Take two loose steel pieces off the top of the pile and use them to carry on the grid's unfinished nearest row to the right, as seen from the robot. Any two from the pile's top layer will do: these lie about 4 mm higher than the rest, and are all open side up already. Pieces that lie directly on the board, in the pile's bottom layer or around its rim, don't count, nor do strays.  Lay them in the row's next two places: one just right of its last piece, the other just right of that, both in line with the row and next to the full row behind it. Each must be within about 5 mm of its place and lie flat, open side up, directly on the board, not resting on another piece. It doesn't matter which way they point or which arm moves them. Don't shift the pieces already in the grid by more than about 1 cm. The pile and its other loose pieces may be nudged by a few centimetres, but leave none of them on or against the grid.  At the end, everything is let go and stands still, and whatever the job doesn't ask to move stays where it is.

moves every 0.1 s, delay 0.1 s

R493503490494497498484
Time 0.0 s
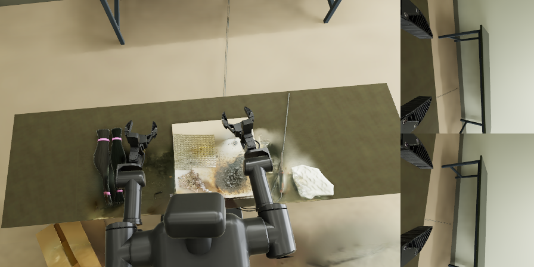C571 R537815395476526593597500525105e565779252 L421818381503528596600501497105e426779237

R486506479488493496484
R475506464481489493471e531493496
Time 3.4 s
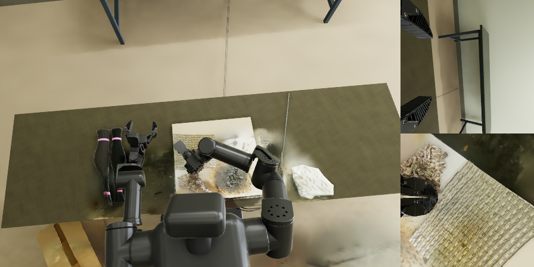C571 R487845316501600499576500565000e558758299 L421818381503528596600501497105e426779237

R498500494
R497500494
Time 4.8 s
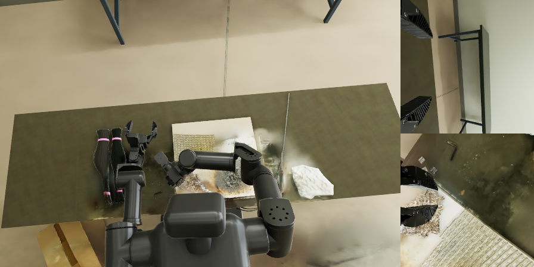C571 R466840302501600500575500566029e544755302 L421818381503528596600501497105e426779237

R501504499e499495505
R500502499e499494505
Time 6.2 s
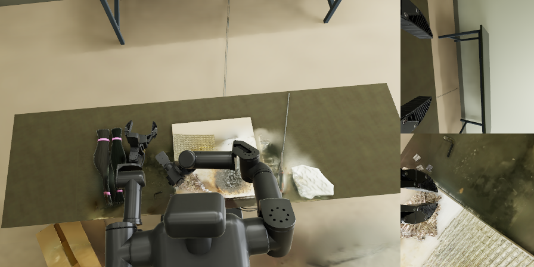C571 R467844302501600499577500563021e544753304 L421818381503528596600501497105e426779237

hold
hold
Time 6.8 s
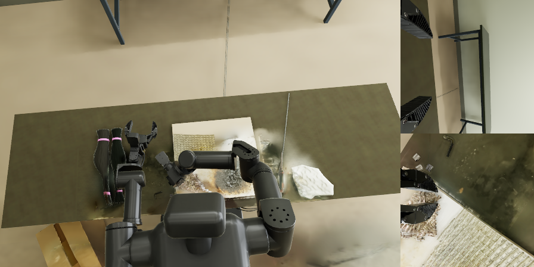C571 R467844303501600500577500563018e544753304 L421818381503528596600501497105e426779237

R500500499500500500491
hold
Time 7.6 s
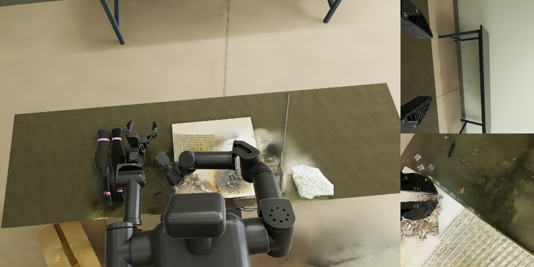C571 R468842302502600499575500566011e544752305 L421818381503528596600501497105e426779237

R510489515500484501500
R514492518500477501500
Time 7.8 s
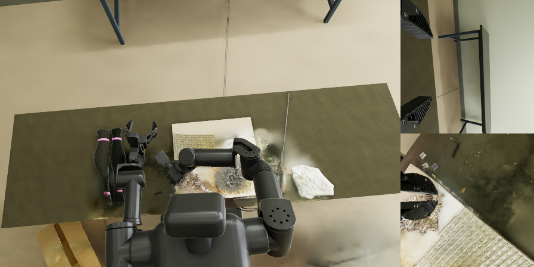C571 R470840303500600498567501574011e544748307 L421818381503528596600501497105e426779237

R519494524502474500500
R519495524502472499500
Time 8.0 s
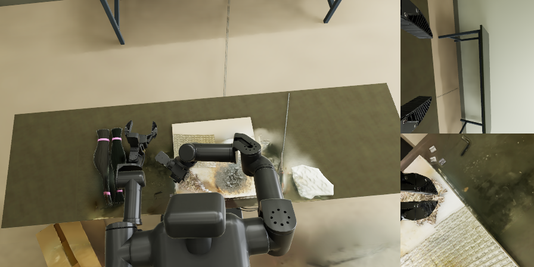C571 R474839308500600499552501586011e544744310 L421818381503528596600501497105e426779237

R519498522501472499500
R518499522501472500500
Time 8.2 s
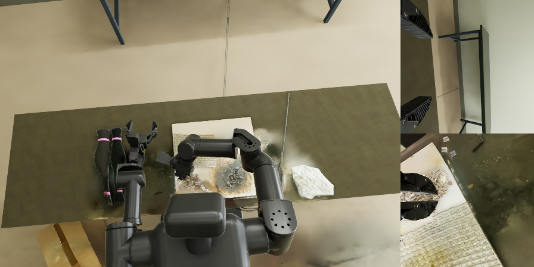C571 R478839312501600499532501595011e543740312 L421818381503528596600501497105e426779237

R517501518501476500500
R515502515501479500500
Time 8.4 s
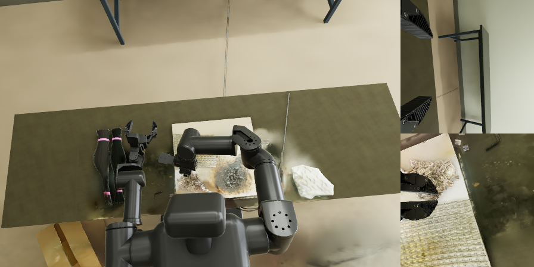C571 R481839316500600499515500599011e544736314 L421818381503528596600501497105e426779237

R511505511501485499500
R508507508501490499500
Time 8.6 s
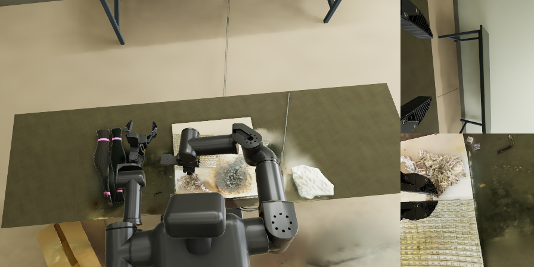C571 R484840318501600500503500600011e544734315 L421818381503528596600501497105e426779237

R503507504501495500500
R501506501
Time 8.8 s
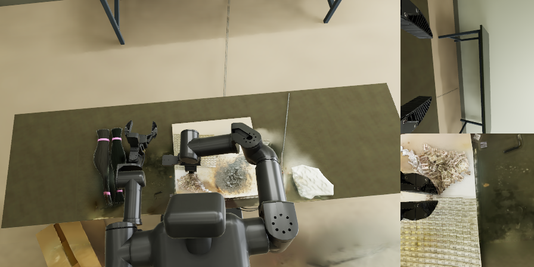C571 R485842319501600500499500600011e544733316 L421818381503528596600501497105e426779237

R500503501
hold
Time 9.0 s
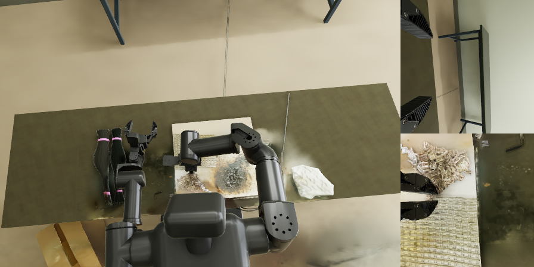C571 R485843319501600501499499600011e544733316 L421818381503528596600501497105e426779237

hold
hold
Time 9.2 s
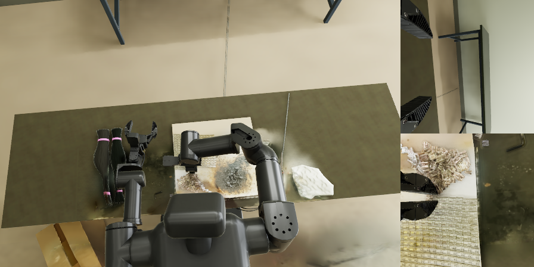C571 R485843319501600501499499600011e544733316 L421818381503528596600501497105e426779237

R498503500
R498505500
R499505499
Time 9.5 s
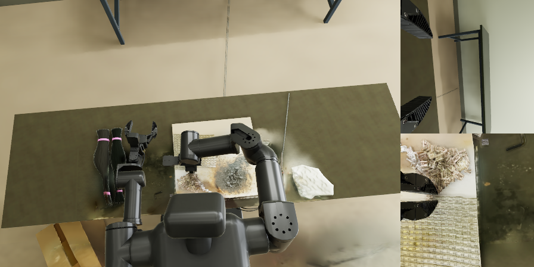C571 R484844319501600501499499600011e544733316 L421818381503528596600501497105e426779237

R500503500
R499501501
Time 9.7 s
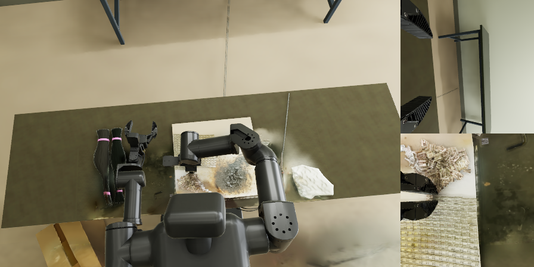C571 R484844319501600501499499600011e544733315 L421818381503528596600501497105e426779237

R498500502
R498499502
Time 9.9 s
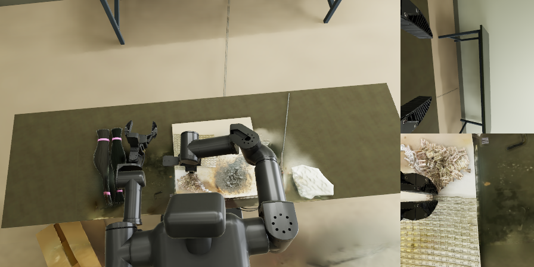C571 R484844319501600500499500600011e543733315 L421818381503528596600501497105e426779237

R499499501
hold
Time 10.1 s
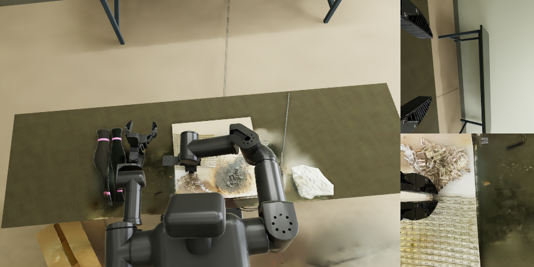C571 R484844320501600501499499600011e543733315 L421818381503528596600501497105e426779237

hold
R500500501500499500504
R500499501
R500499500
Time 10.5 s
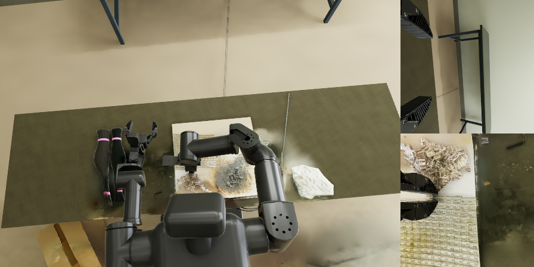C571 R484844320501600501498499600013e543733316 L421818381503528596600501497105e426779237

hold
hold
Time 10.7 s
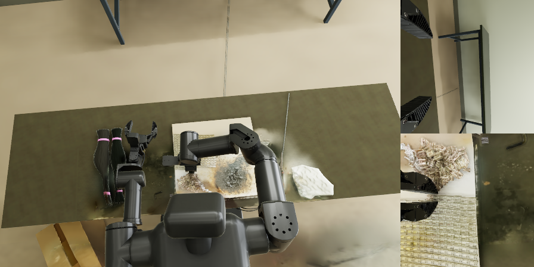C571 R484844320501600501498499600014e543733316 L421818381503528596600501497105e426779237

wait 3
R500497500500500500506
R500494500500500500506
R496489496500497500505
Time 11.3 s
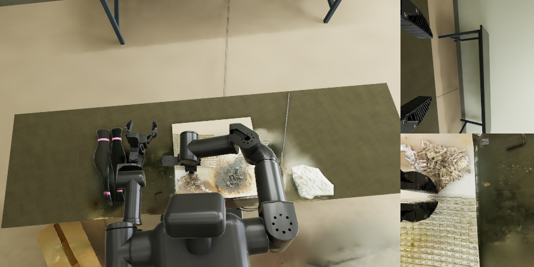C571 R484843319501600500498500600018e543732316 L421818381503528596600501497105e426779237

R493487491500493500500
R486488480500486501500
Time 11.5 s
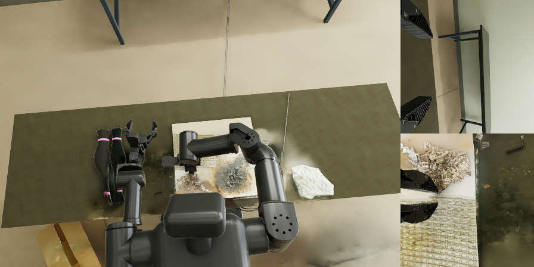C571 R483840318501600500493500600020e542731316 L421818381503528596600501497105e426779237

R484492474500481500500
R482496468500477500500
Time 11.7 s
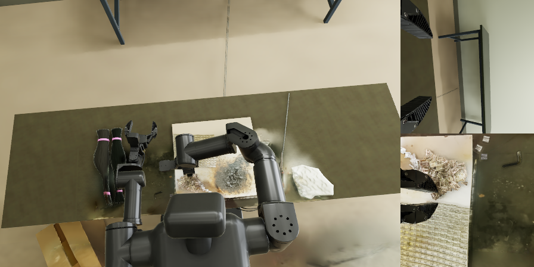C571 R479839312501600500480500598020e539729317 L421818381503528596600501497105e426779237

R480499467500476500500
R484503470500479500500e496535485
